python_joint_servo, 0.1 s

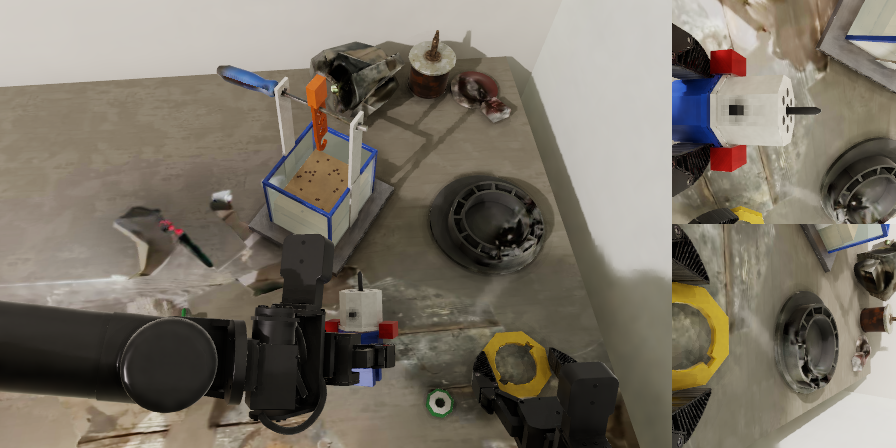R joints 22 -22 12 -136 -25 46 -18, 405 -154 35, 81 16 -57, 20 -98 1, 90. L joints 98 124 69 -132 133 -4 51, 366 57 74, 35 -34 -87, -3 -93 35, 52. Camera 150 59 777, 50 8 -86, 15 -99 0
right.servo_j([0.392, -0.384, 0.205, -2.374, -0.428, 0.807, -0.320])
right.gripper.move(0.090)
left.servo_j([1.714, 2.172, 1.208, -2.304, 2.315, -0.073, 0.899])
left.gripper.move(0.052)

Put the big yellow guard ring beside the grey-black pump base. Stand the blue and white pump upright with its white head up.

right.servo_j([0.283, -0.364, 0.257, -2.316, -0.423, 0.841, -0.312])
right.gripper.move(0.048)
left.servo_j([1.711, 2.039, 1.139, -2.316, 2.024, 0.042, 0.656])
left.gripper.move(0.011)
